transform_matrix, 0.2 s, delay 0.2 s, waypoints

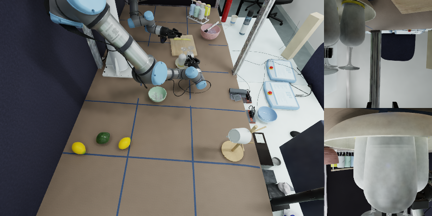R 582 16 133, -25 97 5, -97 -25 -1, 10. L 496 209 201, 94 -35 2, 35 94 -2, 32. Camera 418 -1122 1004, -3 57 -82, 100 6 1
right matrix: -0.003 -0.968 -0.252 0.582 0.053 -0.252 0.966 0.016 -0.999 -0.011 0.052 0.133; gripper: 0.010
left matrix: 0.015 0.352 0.936 0.496 -0.024 0.936 -0.352 0.209 -1.000 -0.017 0.022 0.201; gripper: 0.032

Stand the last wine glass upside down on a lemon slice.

right matrix: 0.000 -0.967 -0.254 0.581 0.056 -0.254 0.966 0.019 -0.998 -0.014 0.055 0.133; gripper: 0.032
left matrix: 0.013 0.364 0.931 0.496 -0.022 0.931 -0.364 0.210 -1.000 -0.016 0.020 0.201; gripper: 0.031
